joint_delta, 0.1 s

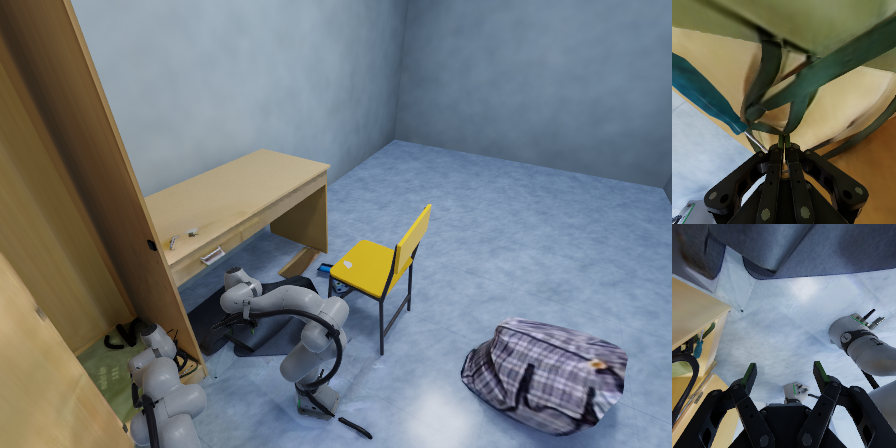R joints -12 -37 5 -145 13 101 56, 325 -294 328, -9 18 -98, -91 -42 0, 90. L joints -31 45 -2 -76 -6 124 -80, 623 -122 117, -1 -13 -99, 80 -59 6, 5. Camera -469 442 1590, 33 -77 -55, -92 -39 0

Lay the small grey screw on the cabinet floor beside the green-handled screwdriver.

R500500500500500500500501 L500500499500499497500495
